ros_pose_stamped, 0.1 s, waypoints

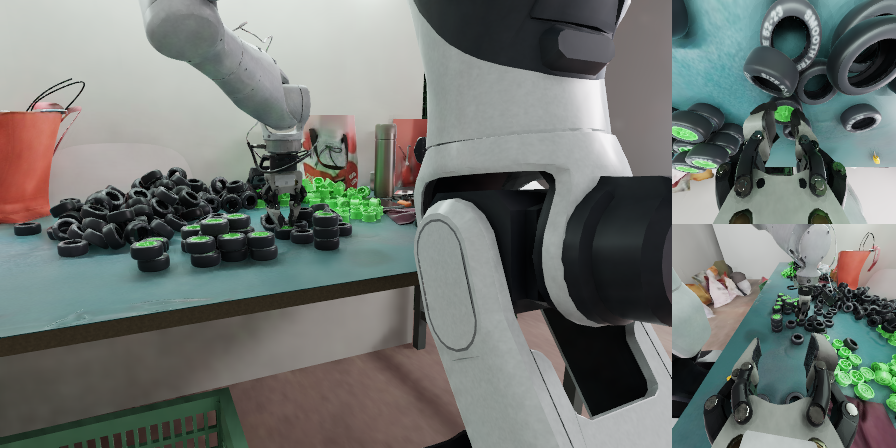R 326 -121 181, 0 100 0, 100 0 0, 63. L 398 181 33, 0 0 -100, -1 -100 0, 17. Camera -503 471 248, 89 -40 -23, -41 -91 0
right_pose: {position: {x: 0.3257, y: -0.1215, z: 0.1811}, orientation: {x: -0.499, y: -0.501, z: -0.500, w: 0.500}}
right_gripper: {position: 0.0626}
left_pose: {position: {x: 0.3975, y: 0.1811, z: 0.0330}, orientation: {x: -1.000, y: 0.003, z: -0.001, w: 0.001}}
left_gripper: {position: 0.0169}

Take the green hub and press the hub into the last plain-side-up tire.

right_pose: {position: {x: 0.3256, y: -0.1223, z: 0.1815}, orientation: {x: -0.500, y: -0.501, z: -0.500, w: 0.500}}
right_gripper: {position: 0.0633}
left_pose: {position: {x: 0.3975, y: 0.1812, z: 0.0359}, orientation: {x: -1.000, y: 0.002, z: -0.001, w: 0.001}}
left_gripper: {position: 0.0156}
